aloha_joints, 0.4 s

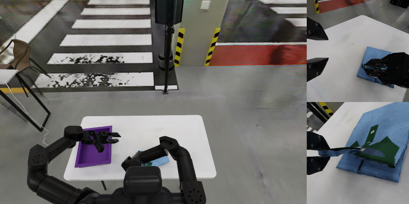R joints -80 -1 114 -94 58 -15 91, 412 55 81, 68 -19 -71, -34 77 -53, 12. L joints 60 115 38 -92 1 -39 -12, 475 199 225, 30 -72 -63, -47 46 -75, 35. Camera -105 -48 1313, 65 -2 -76, -2 -100 0
[1.050, 1.999, 0.663, -1.604, 0.022, -0.687, -0.213, 0.34, -1.389, -0.011, 1.995, -1.646, 1.007, -0.258, 1.590, 0.11]

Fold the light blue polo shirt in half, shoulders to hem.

[1.050, 1.999, 0.663, -1.604, 0.022, -0.687, -0.213, 0.35, -1.395, -0.014, 1.991, -1.652, 1.001, -0.270, 1.584, 0.26]
